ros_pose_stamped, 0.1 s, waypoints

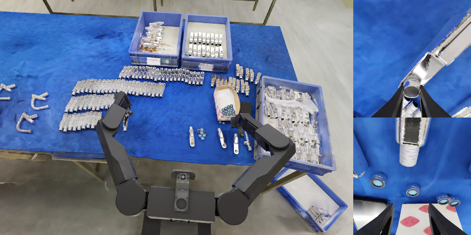R 560 -350 57, 25 3 -97, -9 100 0, 47. L 581 409 84, -7 -1 -100, -71 70 4, 22. Camera -111 19 1220, 52 3 -86, 7 -100 1
right_pose: {position: {x: 0.5595, y: -0.3496, z: 0.0571}, orientation: {x: -0.045, y: 0.991, z: 0.008, w: 0.128}}
right_gripper: {position: 0.0471}
left_pose: {position: {x: 0.5807, y: 0.4091, z: 0.0841}, orientation: {x: 0.385, y: -0.922, z: -0.009, w: 0.036}}
left_gripper: {position: 0.0221}

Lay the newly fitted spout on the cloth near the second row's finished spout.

right_pose: {position: {x: 0.5620, y: -0.3437, z: 0.0581}, orientation: {x: -0.048, y: 0.990, z: 0.008, w: 0.132}}
right_gripper: {position: 0.0480}
left_pose: {position: {x: 0.5824, y: 0.4255, z: 0.0648}, orientation: {x: 0.393, y: -0.919, z: -0.012, w: 0.029}}
left_gripper: {position: 0.0108}
